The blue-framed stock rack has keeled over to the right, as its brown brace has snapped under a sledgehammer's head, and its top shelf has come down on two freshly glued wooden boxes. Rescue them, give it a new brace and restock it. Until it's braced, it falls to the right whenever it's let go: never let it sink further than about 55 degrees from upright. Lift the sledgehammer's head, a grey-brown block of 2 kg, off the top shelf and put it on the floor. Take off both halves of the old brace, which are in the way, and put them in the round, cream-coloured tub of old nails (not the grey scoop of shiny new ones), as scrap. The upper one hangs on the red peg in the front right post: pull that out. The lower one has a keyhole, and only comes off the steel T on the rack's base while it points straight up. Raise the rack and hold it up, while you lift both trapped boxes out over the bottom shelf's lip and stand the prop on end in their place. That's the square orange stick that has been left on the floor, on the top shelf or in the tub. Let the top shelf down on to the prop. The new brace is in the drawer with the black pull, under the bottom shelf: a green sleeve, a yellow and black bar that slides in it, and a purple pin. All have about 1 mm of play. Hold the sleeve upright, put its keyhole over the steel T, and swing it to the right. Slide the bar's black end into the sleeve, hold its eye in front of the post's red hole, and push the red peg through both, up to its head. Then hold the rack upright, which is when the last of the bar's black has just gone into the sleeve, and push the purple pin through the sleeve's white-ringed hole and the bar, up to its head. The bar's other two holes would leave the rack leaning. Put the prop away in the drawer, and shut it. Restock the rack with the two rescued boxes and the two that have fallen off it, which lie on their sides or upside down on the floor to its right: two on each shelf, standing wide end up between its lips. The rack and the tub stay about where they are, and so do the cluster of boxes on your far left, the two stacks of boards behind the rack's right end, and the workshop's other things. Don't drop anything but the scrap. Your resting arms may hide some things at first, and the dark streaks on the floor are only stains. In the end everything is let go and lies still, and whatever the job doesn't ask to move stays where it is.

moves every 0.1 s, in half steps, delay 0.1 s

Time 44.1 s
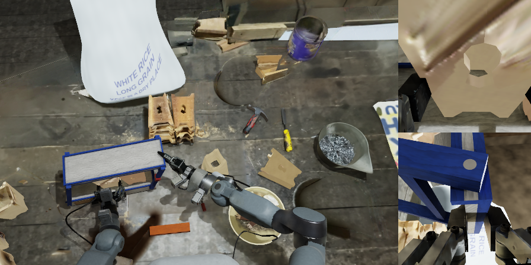C565 R463804371417500556500400499016e586752286 L410841357482535592598500519077e401761216

R490496495 L518494420
R490496495 L523500402
R490496495 L523498399
R490496495 L520498408e501476435
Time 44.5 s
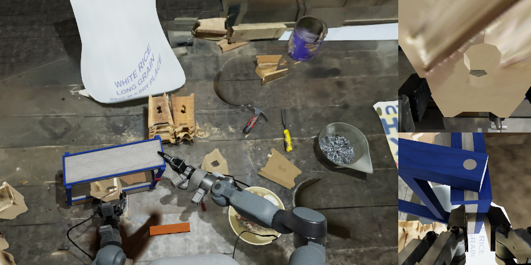C565 R463804371417500556500400499016e586752286 L413840339482535592598501519077e399756206

R490496495 L513498419e505480442
R490496495 L487496437501496499490
R490496495 L465496448
R490496495 L425496449500492503490
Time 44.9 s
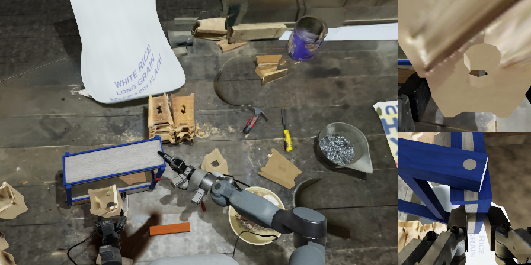C565 R463804371417500556500400499016e586752286 L412841325481535592598500520077e398751196

R490496495 L401496443500490503490
R490496495 L386500438500488500490
R490496495 L381502437499488501490e494466460
R490496495 L374506446500488503490e507480462
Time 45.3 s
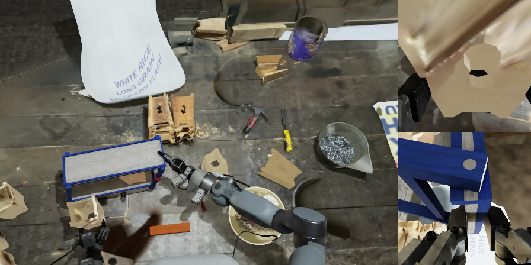C565 R463804371417500556500400499016e586752286 L391840314475535590596500527077e394744191

R490496495 L367510449500484503490
R490496495 L370514471500484503490
R490496495 L379520490499484501490e517520504
R490496495 L390524523500484503490e531546520
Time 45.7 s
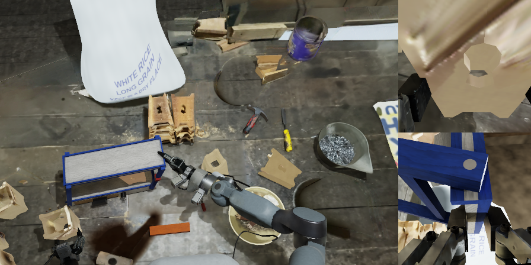C565 R463804371417500556500400499016e586752286 L367844307466535587593500536077e395744190

R490496495 L393530542501480501490
R490496495 L410530561501482501490
R490496495 L425530566500484503490
R490496495 L453532552501490501490e529550563
